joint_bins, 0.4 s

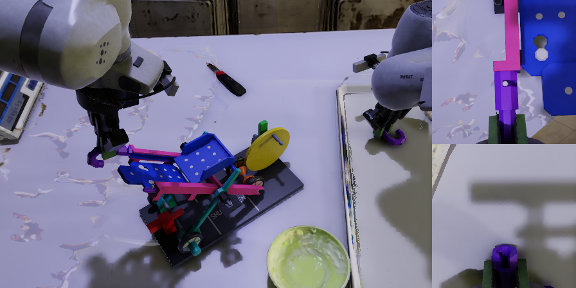R joints -21 51 30 -90 -29 135 -9, 700 -245 17, 3 5 -100, 50 -87 -3, 18. L joints 3 -14 -10 -135 10 114 44, 433 295 275, -9 20 -98, -81 -59 -5, 13. Camera -8 13 846, 62 13 -78, 9 -99 -9

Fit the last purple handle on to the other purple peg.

128 103 138 121 146 102 141 1 128 129 132 150 115 100 126 85
